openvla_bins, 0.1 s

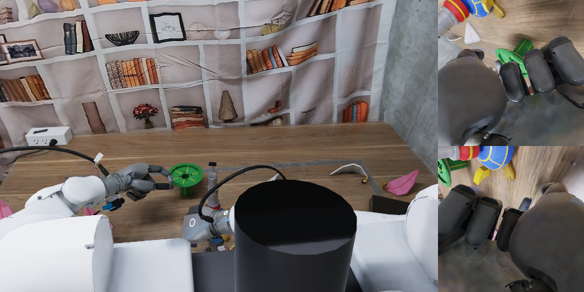R -47 268 935, 12 55 83, 89 30 -33, 24, tips -31 -155 226, -28 -185 226, -7 -148 128, 12 -151 122, 32 -151 116. L -137 108 1015, 85 41 33, -22 -29 93, 26, tips -40 150 230, -41 184 230, -12 147 136, 10 150 133, 29 151 125. Camera 813, 0 -81 -59

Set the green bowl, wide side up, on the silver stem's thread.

128 128 128 128 128 128 70 128 128 128 128 128 128 128 128 128 128 128 128 128 128 128 125 124 131 118 125 117 76 128 128 128 128 128 128 128 128 128 128 128 128 128 128 128
